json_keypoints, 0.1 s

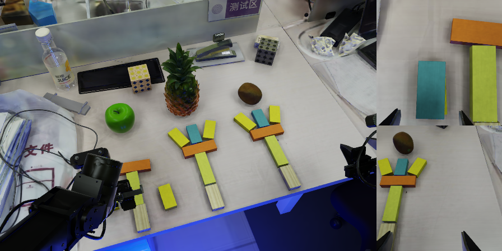R 241 -379 161, 82 1 -57, 0 -100 -1, 59. L 311 156 62, 49 0 -87, -1 -100 -1, 47. Camera 3 52 720, 56 -15 -82, -27 -96 0
{"right": {"points": [142.7, -379.9, 229.7, 241.1, -338.9, 161.7, 241.4, -418.4, 160.7]}, "left": {"points": [252.2, 155.5, 166.4, 311.1, 122.4, 61.8, 311.6, 189.0, 62.2]}}

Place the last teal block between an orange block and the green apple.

{"right": {"points": [142.8, -379.7, 229.7, 241.1, -338.7, 161.7, 241.4, -418.3, 160.7]}, "left": {"points": [267.1, 154.5, 140.3, 326.8, 121.3, 36.3, 327.5, 187.0, 36.5]}}
